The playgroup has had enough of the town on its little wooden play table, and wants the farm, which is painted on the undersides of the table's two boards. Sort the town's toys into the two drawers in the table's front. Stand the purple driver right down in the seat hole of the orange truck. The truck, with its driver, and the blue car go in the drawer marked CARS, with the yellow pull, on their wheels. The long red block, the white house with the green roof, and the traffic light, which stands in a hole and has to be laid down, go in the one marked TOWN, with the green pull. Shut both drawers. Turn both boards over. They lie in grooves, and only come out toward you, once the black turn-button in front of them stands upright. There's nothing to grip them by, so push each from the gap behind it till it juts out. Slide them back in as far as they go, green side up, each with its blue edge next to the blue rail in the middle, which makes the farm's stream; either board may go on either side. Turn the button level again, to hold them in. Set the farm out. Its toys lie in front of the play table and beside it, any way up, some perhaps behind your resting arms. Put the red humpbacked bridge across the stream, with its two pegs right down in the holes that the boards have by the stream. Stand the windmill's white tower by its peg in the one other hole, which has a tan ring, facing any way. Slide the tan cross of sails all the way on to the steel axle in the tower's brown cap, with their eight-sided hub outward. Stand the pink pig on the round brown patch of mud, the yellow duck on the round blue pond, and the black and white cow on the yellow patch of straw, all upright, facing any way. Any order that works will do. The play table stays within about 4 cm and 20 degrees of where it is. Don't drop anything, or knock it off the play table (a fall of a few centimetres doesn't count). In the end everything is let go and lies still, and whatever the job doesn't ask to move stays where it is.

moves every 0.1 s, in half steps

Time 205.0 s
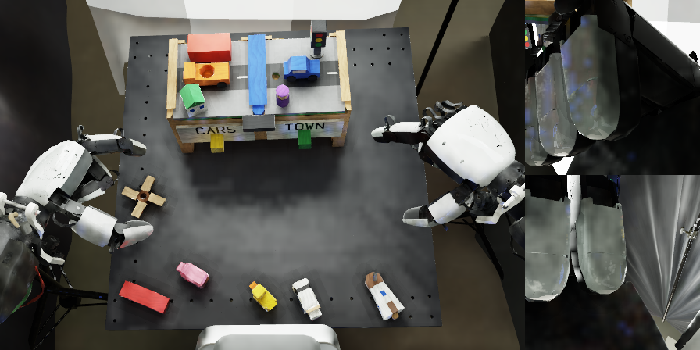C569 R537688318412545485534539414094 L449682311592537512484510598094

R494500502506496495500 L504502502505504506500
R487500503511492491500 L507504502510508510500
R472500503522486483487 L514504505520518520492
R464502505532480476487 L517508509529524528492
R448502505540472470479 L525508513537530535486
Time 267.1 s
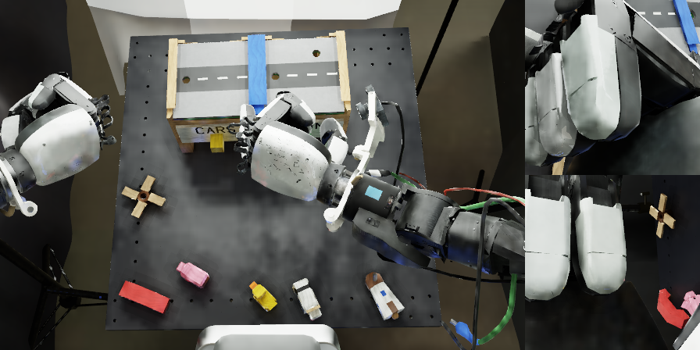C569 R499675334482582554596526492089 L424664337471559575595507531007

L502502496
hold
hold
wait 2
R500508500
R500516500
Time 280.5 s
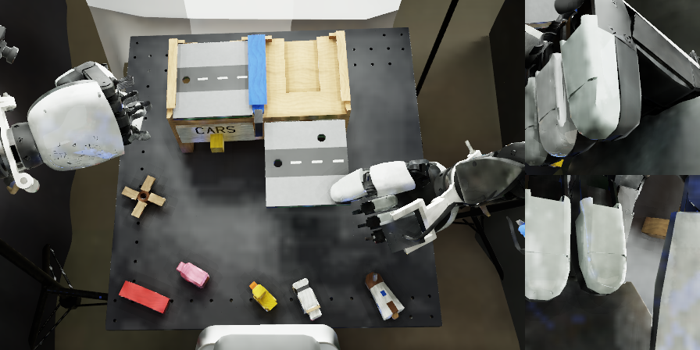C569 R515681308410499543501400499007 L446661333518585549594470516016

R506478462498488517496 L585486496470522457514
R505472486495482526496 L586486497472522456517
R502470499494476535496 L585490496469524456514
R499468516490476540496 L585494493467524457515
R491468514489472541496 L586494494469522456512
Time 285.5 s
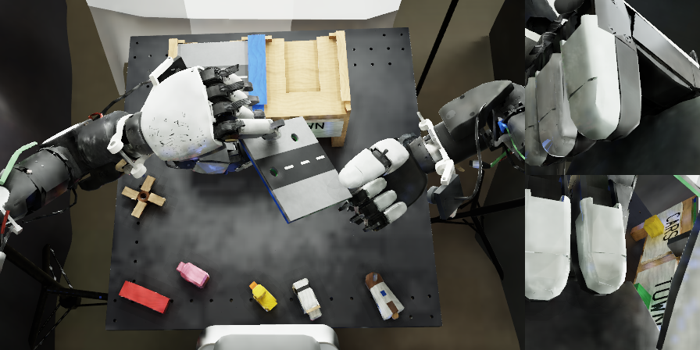C569 R513666306416446501553418522033 L494657317584551481554418521006

R512510509500500500505
R521518517500500500505 L500498500497500500498
R526526521499500498505 L502498499496500501498
R537526525500504497500 L503492498481500505498
R543522527505506496500 L502486493466500506498
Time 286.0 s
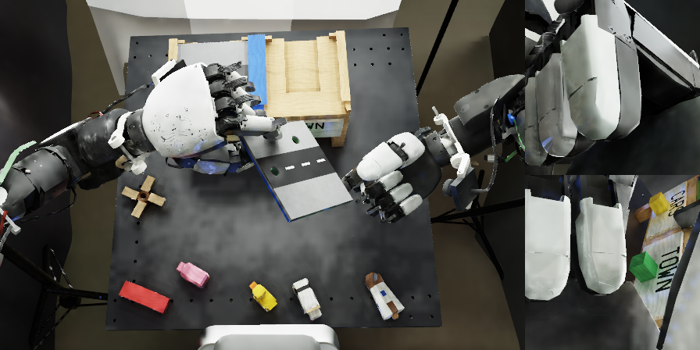C569 R520670310416446501553417520034 L495656316583550475555422528006

R556502527511516491500 L504486492448498507498
R566486527517524489500 L503492490433498511498
R591464526525532486500 L504500489424496510498
R610452529528540481500 L504508489420494508498
R612448528530540480500 L506514488416492506498
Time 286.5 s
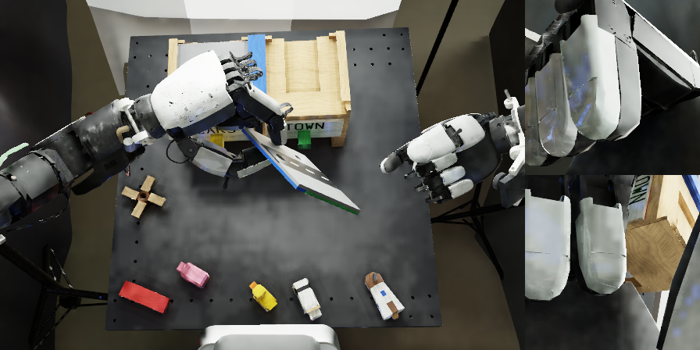C569 R537666316412454512546411495034 L496655314581530450558457569006

R604448524529538483500 L507518490417492503498
R578460516523528487500 L506518488417488500498
R556472510516520491500 L506520488417486500498
R526486505506510495500 L505522484414484500498
R510494500 L505520484416484499498
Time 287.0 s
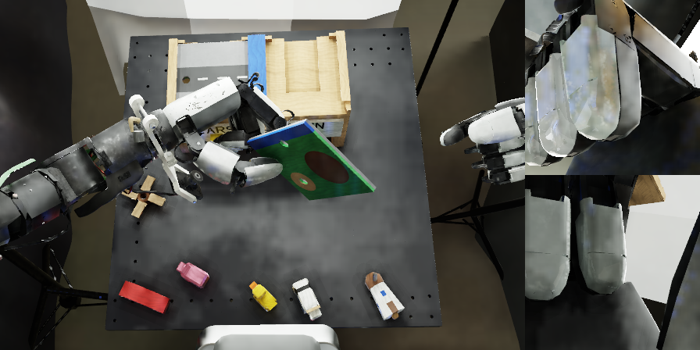C569 R551659320411459521535410475034 L497658311587489452549517585006

L507522482420480501498
L508524481425476504498
L509526476429474512498
L510528470435474520498
L511526469441472522498
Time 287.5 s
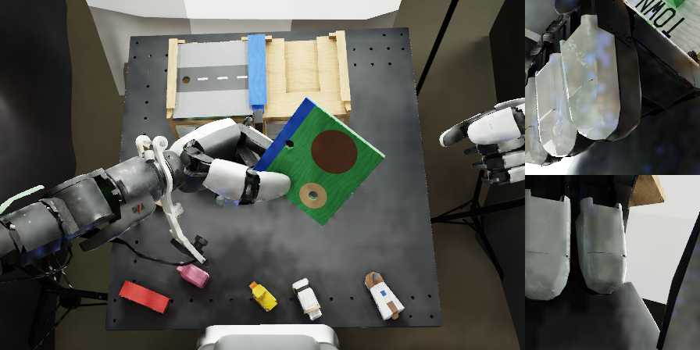C569 R551659319411459521535410475034 L499664308596476487527570566006

L511522469445468520498
L510524467444464515498
L510522470438458507498
L511526469438452505498
L513528470441450502498
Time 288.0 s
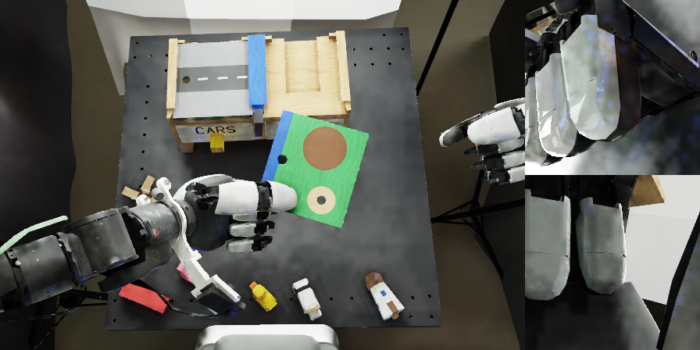C569 R551659319411459521535410475034 L500670304592488538503597525006

L513534475451458502498
L515536481460462500498
L514532495474474502498
L513530500484486502498
L509520508493492500498
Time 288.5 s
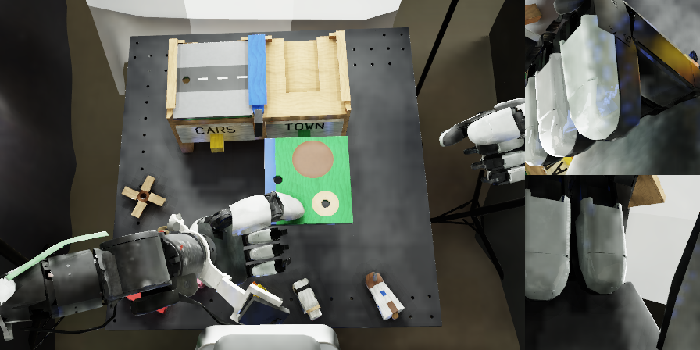C569 R551659319411459521535410475034 L502677303578501562500600499006

L504512515
L500504510
L499502506
hold
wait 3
L502500509
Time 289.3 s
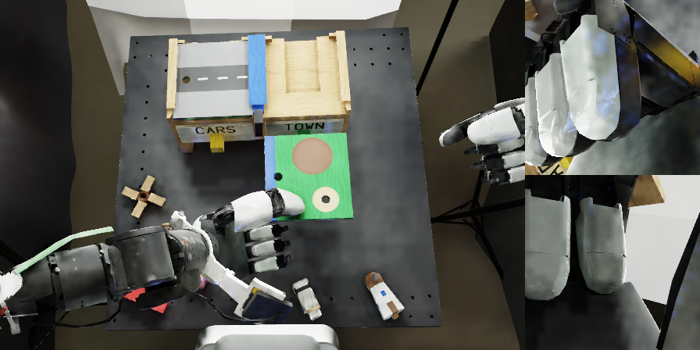C569 R551659319411459521535410475034 L502678304577502563500600498006

L503500518500500503498
L502500529
L500500533
L496500534
L494500532
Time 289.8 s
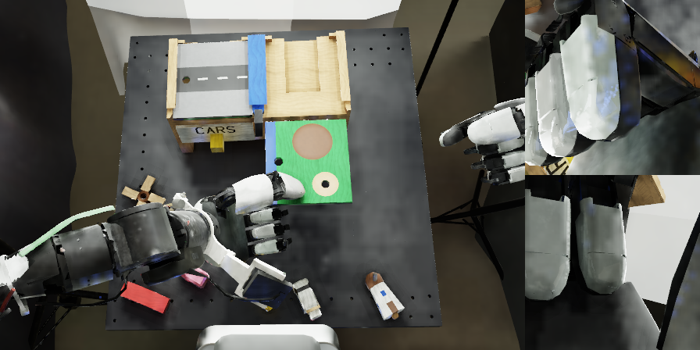C569 R551659319411459521535410475034 L502679310577503563499600497006

L496500528
L499500526
L503502518
L503506513
L502506506
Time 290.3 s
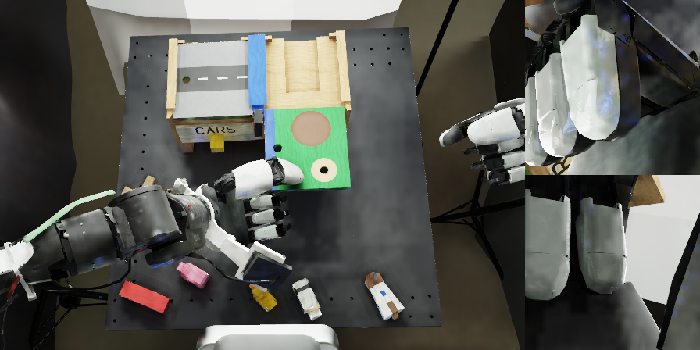C569 R551659319411459521535410475034 L502679315577502564499600498006

L500506503
L501504504
L499502508
L498502514
L499502518
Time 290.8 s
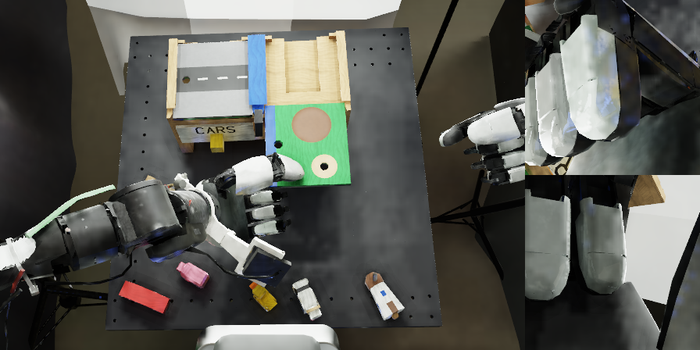C569 R551659319411459521535410475034 L502680317578502563499600498006

L498502517
L500502513
L499502506
L500500503
hold
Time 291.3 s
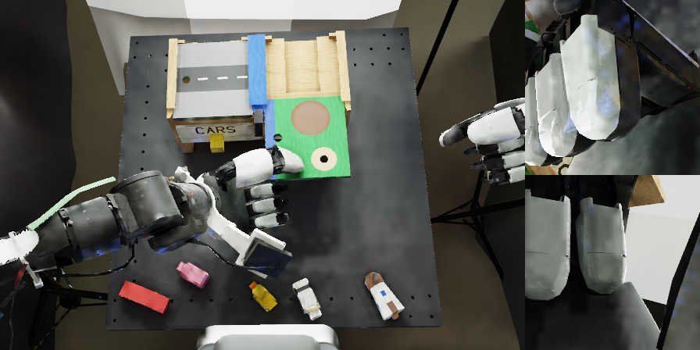C569 R551659319411459521535410475034 L502680319577502563499600498006

hold
hold
hold
L499502506
L499500511
L498500527501498502498
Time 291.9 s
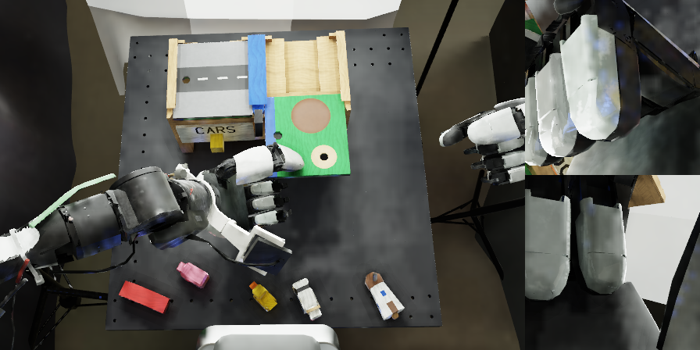C569 R551659319411459521535410475034 L502680320577502563499600498006

L498498540
L498498547
L499498551
L499498541
L499500531
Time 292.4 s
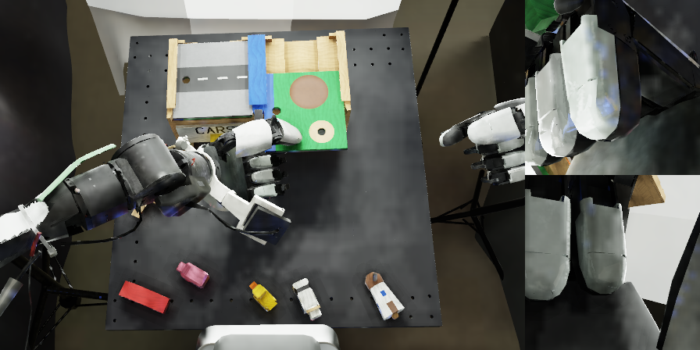C569 R551659319411459521535410475034 L502680329577503564498600498006

L501500517500500500532
L499498508500500500532
L500498503500500500524
L500500500500500500515
L500502500500500500509
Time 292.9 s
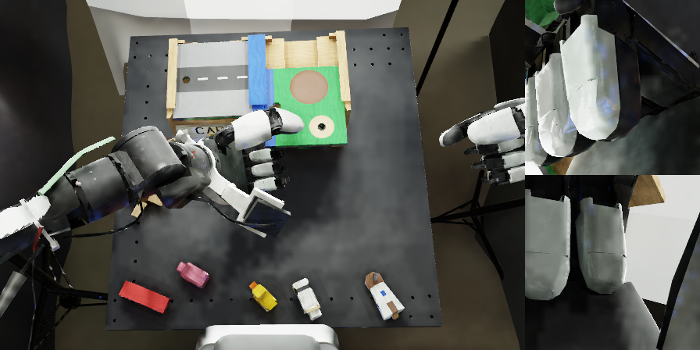C569 R551659319411459521535410475034 L502679331577503564498600498025

L500502500500500500507
L500500500500500500506
L502500499500500500505
L500500500500500500505
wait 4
L501500484
L501500472
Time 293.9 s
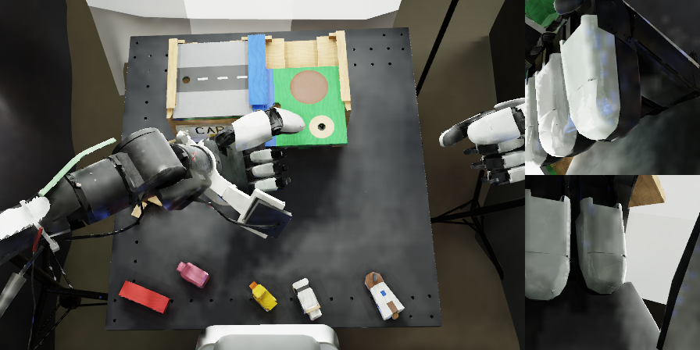C569 R551659319411459521535410475034 L502679330577502564499600498027

L504498452496496498500
L501496442490492497500
L503488455475480494500
L505484476461466489500
L508476497457460487500
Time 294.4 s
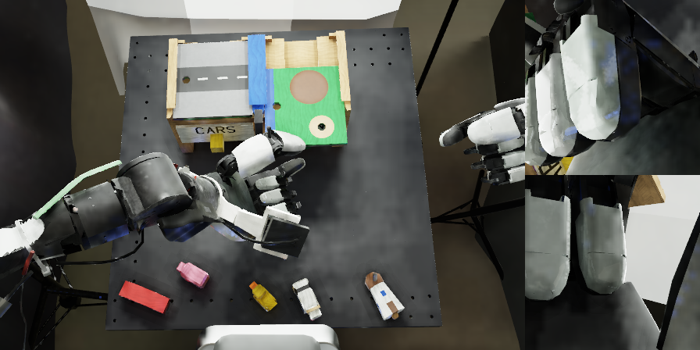C569 R551659319411459521535410475034 L502677322562513577508597478027

L509474506457460487500
L510482520467470490500
L507488532480480493500
L499494548490490497500
L500498556
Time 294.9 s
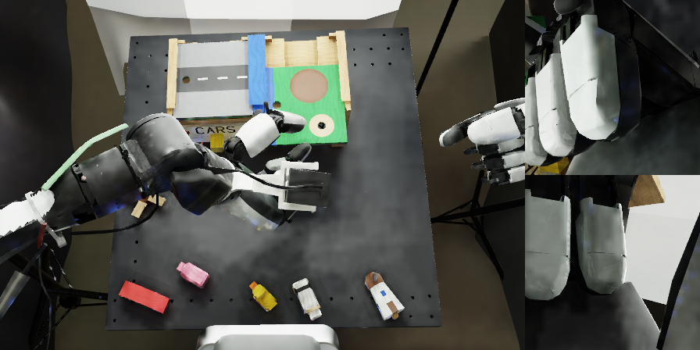C569 R551659319411459521535410475034 L503674328548526584520590460027

L497500558
L497500552
L498500540
L498500534
L500500523
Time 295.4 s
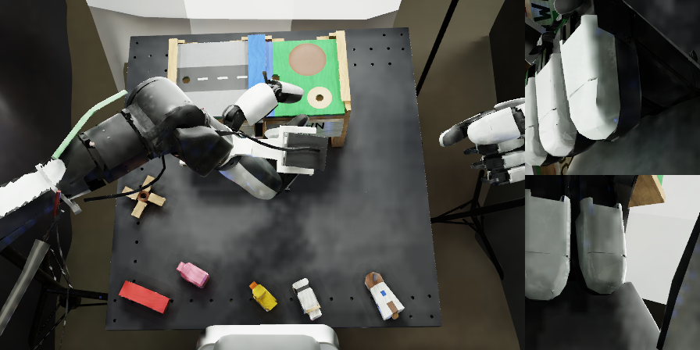C569 R551659319411459521535410475034 L503674338548526584520590461027

L499500516
L499500508
L499498506
L498498504
L498498504
L496498505
L498498504
L498498504
L498498504
L499488496503500500505
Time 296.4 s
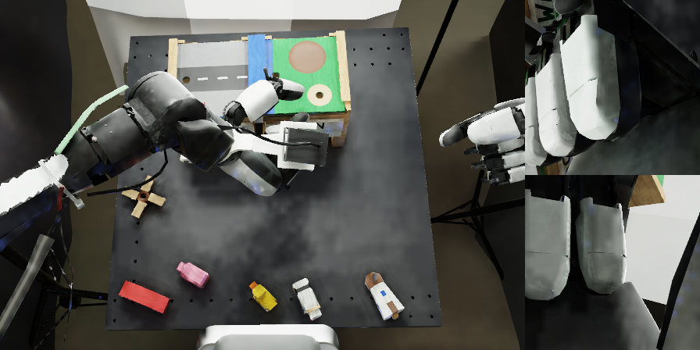C569 R551659319411459521535410475034 L503674338548527584520590460028

L499478488503502500505
L497456480504514505515
L492444476504524512515
L481442489509538521522
L477446503512550526519
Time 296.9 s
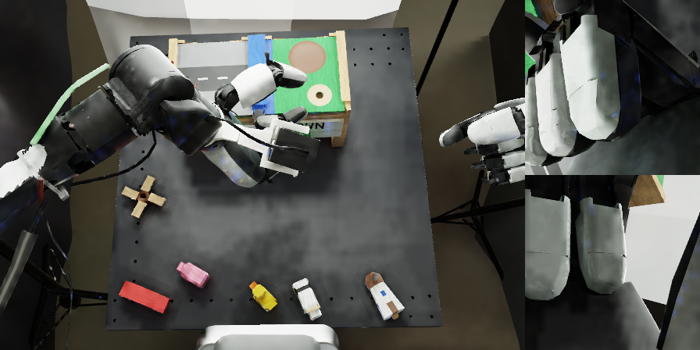C569 R551659319411459521535410475034 L502662336563526573502594465041

L466464521515554529517
L466478531517556529512
L467494536516556531509
L473500533516556531506
L476500534517558529505
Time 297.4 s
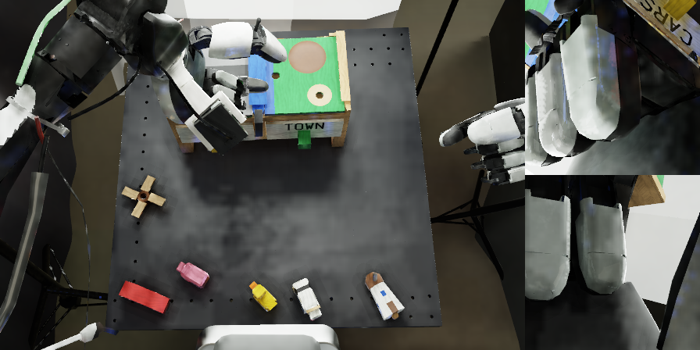C569 R551659319411459521535410475034 L493658343585537537463593492051

L478500534519558528505
L478500534519558528505
L481498535519558528505
L483500533519558528500
L486504534521558527500
